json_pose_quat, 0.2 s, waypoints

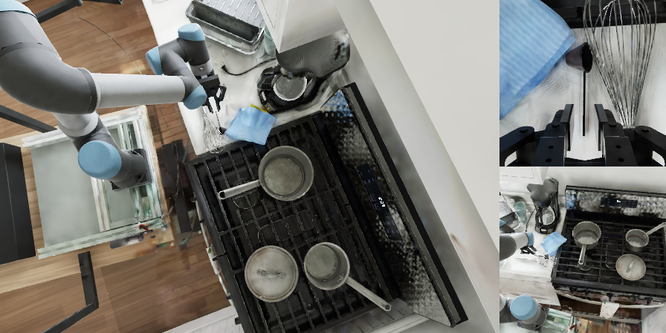R 391 140 62, 2 -57 -82, -100 -4 0, 18. Camera 427 -270 1092, 4 15 -99, 97 -25 0
{"arm": {"position": [0.391, 0.140, 0.062], "rotation": [0.208, 0.687, -0.661, 0.217], "gripper": 0.018}}

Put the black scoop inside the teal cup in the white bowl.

{"arm": {"position": [0.392, 0.136, 0.031], "rotation": [0.210, 0.679, -0.669, 0.215]}}
